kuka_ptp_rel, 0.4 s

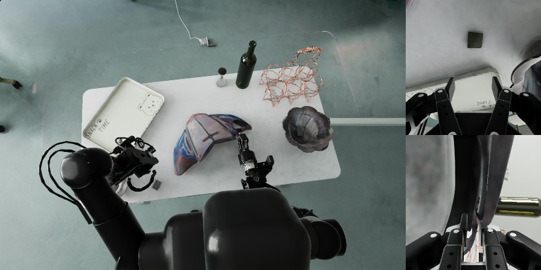R joints 4 1 44 73 -58 -30 17, 431 -136 63, 97 10 -23, 23 -2 97, 18. L joints -116 26 63 -113 -17 22 23, 332 306 127, 30 22 -93, -59 81 0, 60. Camera 74 49 1166, 31 -1 -95, -8 -100 -1

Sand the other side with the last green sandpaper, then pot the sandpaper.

R: PTP_REL {A1 0.32, A2 -0.10, A3 -0.03, A4 0.34, A5 0.16, A6 -0.18, A7 -0.43}
R: GRIP(0.0)
L: GRIP(60.8)
